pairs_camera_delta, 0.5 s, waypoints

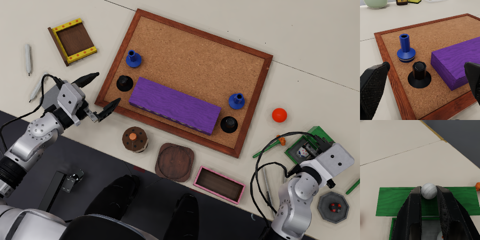R 352 63 756, 69 -51 51, 66 73 -17, 16. L -178 -76 793, 72 -59 36, 68 71 -18, 80. Camera 849, 0 -22 -97

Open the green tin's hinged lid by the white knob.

R: position x=+20 y=-14 z=+7 rotation rx=+0.8 ry=+0.7 rz=+0.4 grip=-7 | L: position x=+0 y=+0 z=+0 rotation rx=+0.1 ry=+0.0 rz=+0.0 grip=+2
